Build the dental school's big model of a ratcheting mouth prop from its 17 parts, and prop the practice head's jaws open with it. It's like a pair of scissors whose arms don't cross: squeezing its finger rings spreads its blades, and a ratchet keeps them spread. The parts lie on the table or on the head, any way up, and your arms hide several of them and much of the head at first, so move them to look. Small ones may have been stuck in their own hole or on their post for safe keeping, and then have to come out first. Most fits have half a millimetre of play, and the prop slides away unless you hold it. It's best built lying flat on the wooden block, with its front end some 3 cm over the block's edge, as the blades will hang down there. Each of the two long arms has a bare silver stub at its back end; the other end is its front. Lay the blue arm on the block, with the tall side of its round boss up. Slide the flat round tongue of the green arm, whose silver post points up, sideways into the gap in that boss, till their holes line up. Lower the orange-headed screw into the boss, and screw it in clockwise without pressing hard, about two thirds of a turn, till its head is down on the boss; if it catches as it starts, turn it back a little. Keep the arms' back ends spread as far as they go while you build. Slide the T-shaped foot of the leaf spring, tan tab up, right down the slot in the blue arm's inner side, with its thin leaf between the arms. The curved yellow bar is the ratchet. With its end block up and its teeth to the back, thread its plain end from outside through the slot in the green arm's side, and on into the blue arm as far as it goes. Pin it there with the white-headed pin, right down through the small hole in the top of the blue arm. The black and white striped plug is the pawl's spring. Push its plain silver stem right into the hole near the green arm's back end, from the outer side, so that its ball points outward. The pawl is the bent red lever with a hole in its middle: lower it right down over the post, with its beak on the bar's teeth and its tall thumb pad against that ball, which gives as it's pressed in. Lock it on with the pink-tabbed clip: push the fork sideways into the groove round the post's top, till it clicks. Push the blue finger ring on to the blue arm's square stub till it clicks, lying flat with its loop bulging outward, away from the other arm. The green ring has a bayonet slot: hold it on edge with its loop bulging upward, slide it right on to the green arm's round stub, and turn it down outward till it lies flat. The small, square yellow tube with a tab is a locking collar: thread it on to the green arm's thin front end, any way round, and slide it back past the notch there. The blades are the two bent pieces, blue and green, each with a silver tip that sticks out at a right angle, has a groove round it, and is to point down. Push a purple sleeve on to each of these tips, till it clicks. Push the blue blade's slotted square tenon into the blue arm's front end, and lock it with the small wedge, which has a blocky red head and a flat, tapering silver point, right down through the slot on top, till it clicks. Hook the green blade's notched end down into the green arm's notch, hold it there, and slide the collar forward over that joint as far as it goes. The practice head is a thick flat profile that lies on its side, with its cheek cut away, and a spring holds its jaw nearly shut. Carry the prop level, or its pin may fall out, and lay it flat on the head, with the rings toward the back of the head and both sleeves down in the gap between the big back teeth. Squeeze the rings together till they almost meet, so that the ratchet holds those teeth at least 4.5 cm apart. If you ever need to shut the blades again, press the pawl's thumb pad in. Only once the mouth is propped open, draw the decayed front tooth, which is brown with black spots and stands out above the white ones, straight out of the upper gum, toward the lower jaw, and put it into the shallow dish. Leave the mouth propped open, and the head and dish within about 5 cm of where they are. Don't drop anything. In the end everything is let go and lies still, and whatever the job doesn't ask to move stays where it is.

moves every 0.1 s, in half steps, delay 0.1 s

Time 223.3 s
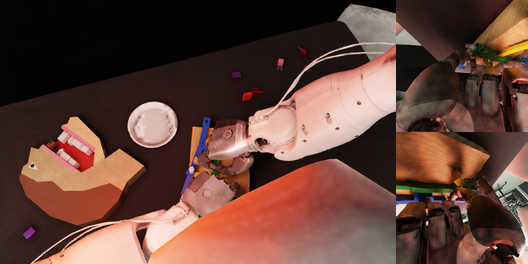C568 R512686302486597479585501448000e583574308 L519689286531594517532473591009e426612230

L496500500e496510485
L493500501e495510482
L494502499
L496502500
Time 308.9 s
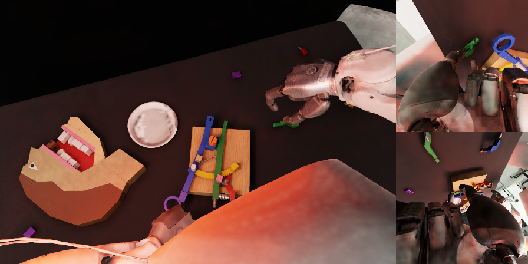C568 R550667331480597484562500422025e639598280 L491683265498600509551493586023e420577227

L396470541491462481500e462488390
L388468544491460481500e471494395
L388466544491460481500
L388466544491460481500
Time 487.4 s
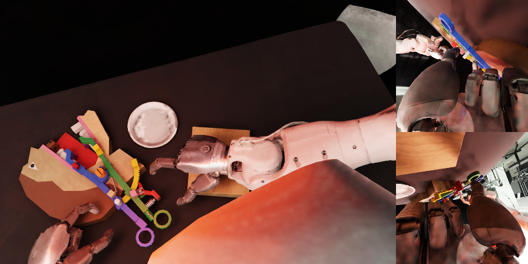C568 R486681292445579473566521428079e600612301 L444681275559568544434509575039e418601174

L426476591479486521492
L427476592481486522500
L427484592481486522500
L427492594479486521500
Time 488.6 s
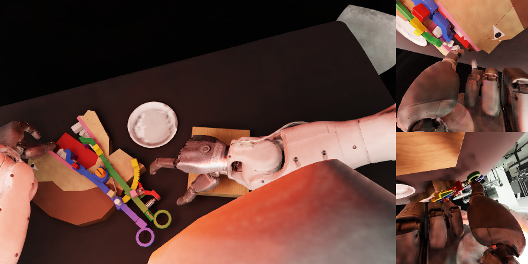C568 R486681292445579473566521428079e600612301 L407683320518595524415503552030e424624209

hold
hold
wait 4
L502510501
L504518502
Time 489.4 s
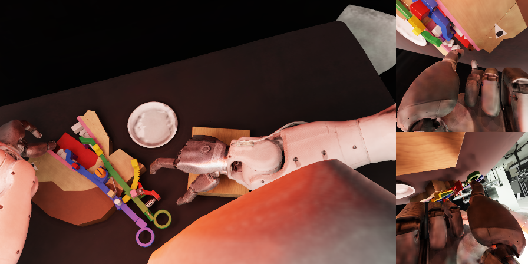C568 R486681292445579473566521428079e600612301 L407684320518596523415503553030e425624210

L505520502
L503518503
L503516503
L502508501
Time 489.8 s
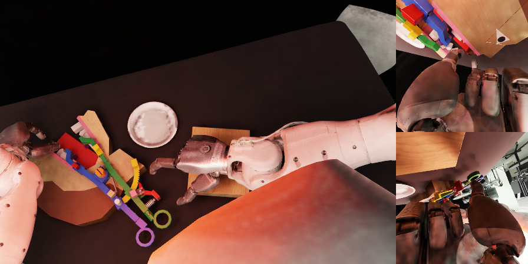C568 R486681292445579473566521428079e600612301 L407688321518596523415503553030e426626211

L502508501
L501510503
L502512501
L500510500
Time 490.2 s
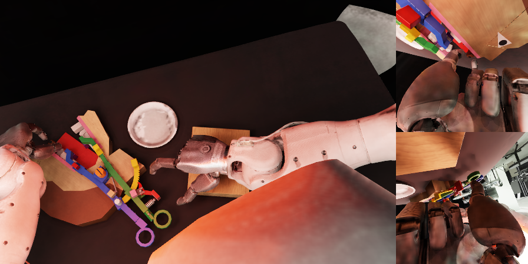C568 R486681292445579473566521428079e600612301 L408690321518596523415503553030e426626212

L502510501
L501508503
L501508503
L500506500
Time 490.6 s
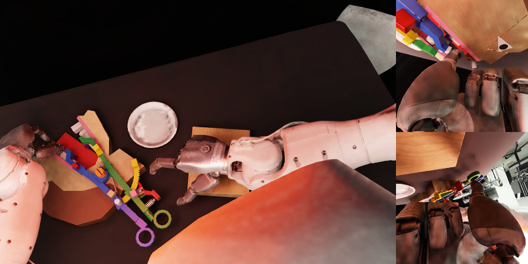C568 R486681292445579473566521428079e600612301 L408692321518596523415503553030e427627212

L500502500500498500471
L500500500500498500471
L500500500500500500492
L500500500500500500492
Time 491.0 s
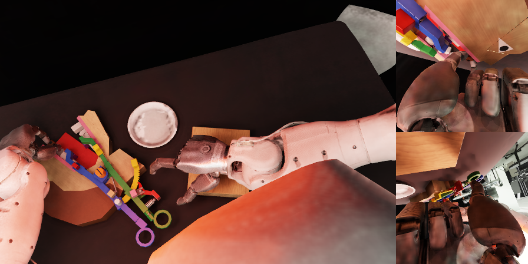C568 R486681292445579473566521428079e600612301 L408692321518596523415503552011e427627212

L500500500501500498492
L501500503
L504500506
L506500507
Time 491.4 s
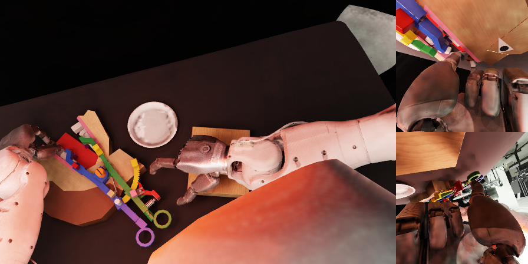C568 R486681292445579473566521428079e600612301 L408692322519595523415504552011e427627213

L506500507
L502500505
L502500505
L504500506e510510502
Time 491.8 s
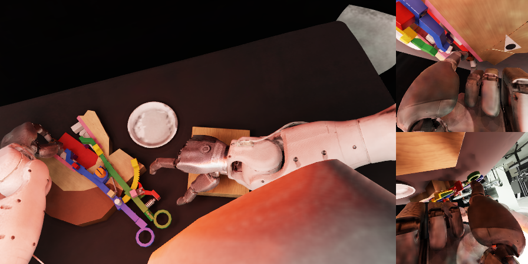C568 R486681292445579473566521428079e600612301 L409692323519595524415504552011e428628214

L504500506e510512502
L504500506
hold
hold
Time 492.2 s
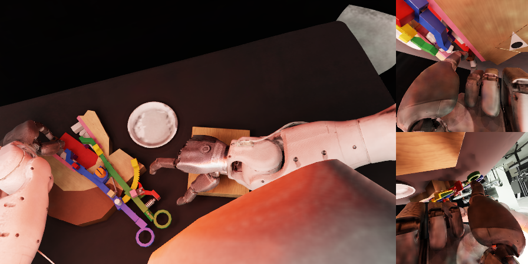C568 R486681292445579473566521428079e600612301 L410692324519595524415504552011e429629215

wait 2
L503500503
L506500507
L505500509
L504500506
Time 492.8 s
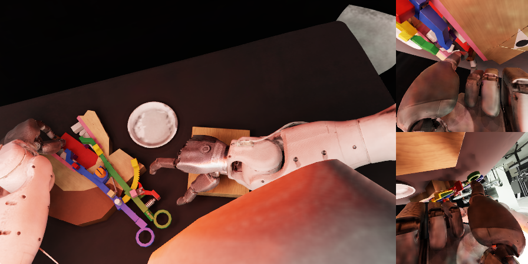C568 R486681292445579473566521428079e600612301 L411692325519595523415504552011e430629216

L504500506
L504500506
L506500507
L506500507
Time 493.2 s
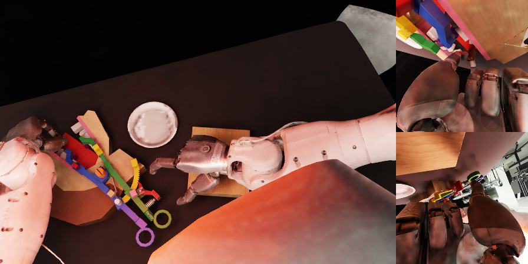C568 R486681292445579473566521428079e600612301 L411692327519595524415504552011e430629217

L504500506
L504500506
L504500506
L504502506
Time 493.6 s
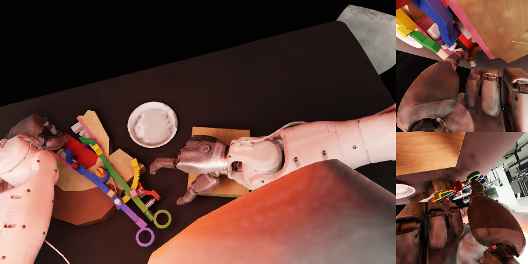C568 R486681292445579473566521428079e600612301 L412692328519595524415504552011e431630218

L504502506e511510505
L506500507e512510503
L505502502
hold
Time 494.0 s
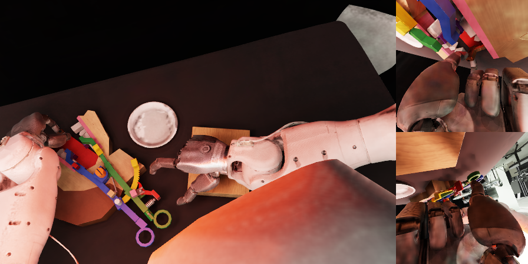C568 R486681292445579473566521428079e601611301 L413692329519595524415504552011e432631219

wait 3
R515488507 L500484500
R532478512 L500470500
R553466520 L498454499
R566456523 L498442499
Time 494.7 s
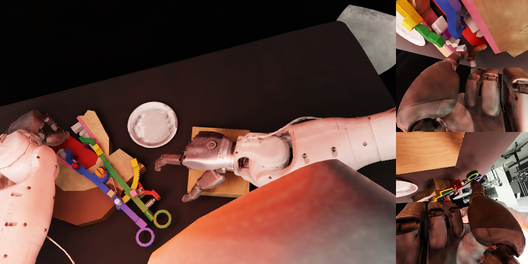C568 R493676295445579473566522428079e607607299 L413686329519595523415504552011e431630218

R581446530 L512450503502502501492
R591440532 L528462506502506501492
R584444532 L554470507500514500492
R575450528 L570470510498520499492
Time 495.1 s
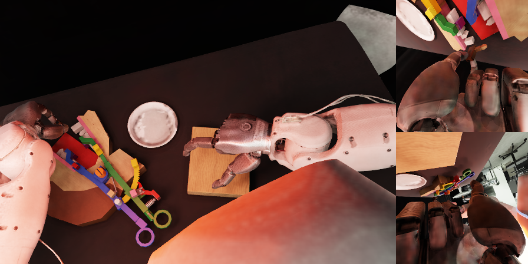C568 R510664301445579473566521428079e623598295 L420677330520595523418503557011e429628217

R556462521e554476463 L578474511498520499492
R543472517e538486469 L577476513501520498492
R524488506 L579500514501522498492
R506496501 L582520513500522500492
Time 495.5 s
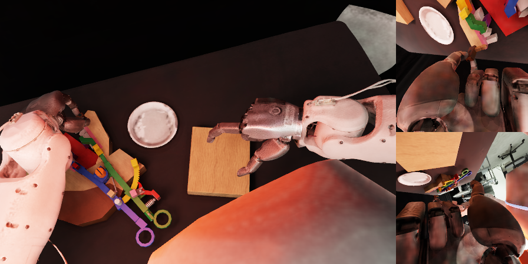C568 R520658304445579473566521428079e632593289 L436674333524595519428504569011e431629219

L596532515500526500492
L606536517501528498492
L606536517499528497492
L602536518499526497492
